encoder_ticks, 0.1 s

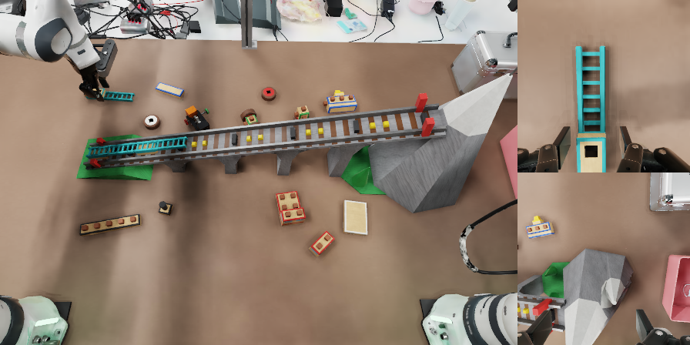R joints 2 6 -8 -84 3 86 -4, 566 -572 453, -7 4 -100, -4 -100 -4, 88. L joints 12 48 -20 -85 20 130 81, 708 497 29, -1 0 -100, -100 7 1, 55. Camera -1 -5 847, 45 -3 -89, 0 -100 3
2070,2120,1961,1094,2080,3026,2007,88,2190,2596,1825,1077,2271,3524,2966,55

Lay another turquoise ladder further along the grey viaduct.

2070,2120,1961,1094,2080,3026,2007,88,2186,2609,1830,1079,2273,3544,2954,55
